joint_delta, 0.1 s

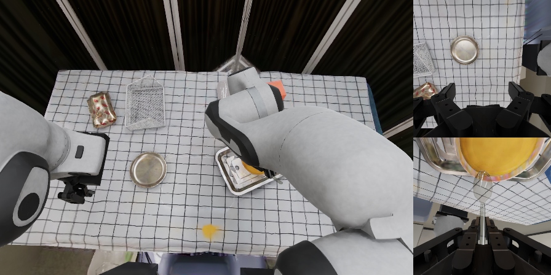R joints 20 21 -8 -116 -11 92 -61, 399 -214 145, -63 -38 -68, 54 -84 -2, 8. L joints -1 -42 1 -153 1 113 45, 336 251 318, 3 1 -100, -100 1 -3, 85. Camera 226 -14 857, 37 1 -93, 4 -100 1

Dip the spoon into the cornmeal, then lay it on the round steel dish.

R499582497573486484497492
